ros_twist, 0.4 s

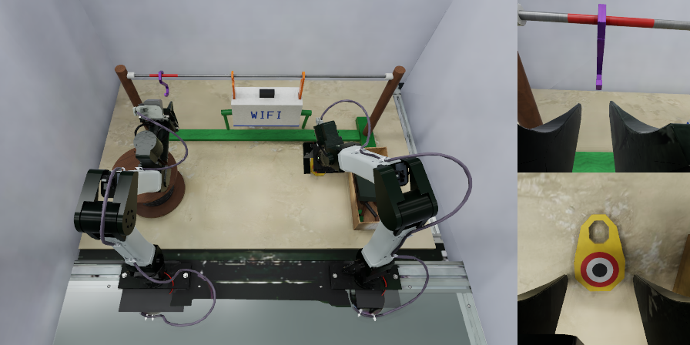R 356 -204 18, 50 1 -87, 3 -100 1, 79. L 461 290 219, 97 2 22, 1 -100 1, 34. Camera -171 11 957, 48 -1 -88, 0 -100 1

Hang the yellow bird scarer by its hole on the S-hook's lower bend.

right_twist: {linear: {x: 0.001, y: -0.001, z: 0.000}, angular: {x: -0.01, y: 0.00, z: 0.01}}
right_gripper: {position: 0.039}
left_twist: {linear: {x: 0.002, y: 0.002, z: -0.002}, angular: {x: 0.00, y: 0.00, z: 0.00}}
left_gripper: {position: 0.034}
